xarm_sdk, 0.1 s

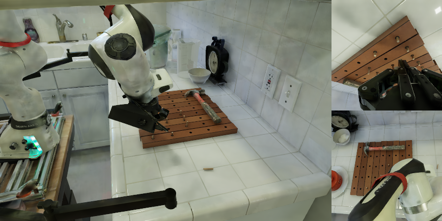R 447 -180 84, 27 42 -87, -79 61 5, 4. Camera 344 -796 500, 19 83 -52, 97 -23 0
arm.set_servo_cartesian([446.6, -180.0, 83.7, 176.6, 29.5, -129.4])
arm.set_gripper_position(41)

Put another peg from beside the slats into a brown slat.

arm.set_servo_cartesian([468.8, -167.6, 85.8, 179.4, 40.7, -123.9])
arm.set_gripper_position(0)
